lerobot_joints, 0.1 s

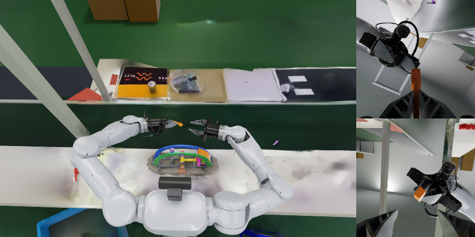R joints 126 32 -135 -96 -122 2 -49, 453 -62 320, 24 97 -8, -97 24 -7, 39. L joints -10 -45 42 -83 61 8 58, 470 19 329, 10 -99 -4, 86 11 -49, 5. Camera -124 -32 1317, 53 4 -85, 3 -100 -2
{"right_j1.pos": 126.1, "right_j2.pos": 32.3, "right_j3.pos": -135.2, "right_j4.pos": -95.6, "right_j5.pos": -121.9, "right_j6.pos": 1.8, "right_j7.pos": -49.0, "right_grip.pos": 47, "left_j1.pos": -9.6, "left_j2.pos": -44.8, "left_j3.pos": 41.7, "left_j4.pos": -83.0, "left_j5.pos": 61.3, "left_j6.pos": 7.8, "left_j7.pos": 58.0, "left_grip.pos": 6}

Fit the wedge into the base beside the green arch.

{"right_j1.pos": 122.8, "right_j2.pos": 34.8, "right_j3.pos": -135.0, "right_j4.pos": -91.8, "right_j5.pos": -119.3, "right_j6.pos": 7.1, "right_j7.pos": -51.0, "right_grip.pos": 49, "left_j1.pos": -6.9, "left_j2.pos": -43.1, "left_j3.pos": 38.6, "left_j4.pos": -84.3, "left_j5.pos": 59.7, "left_j6.pos": 3.8, "left_j7.pos": 56.8, "left_grip.pos": 0}
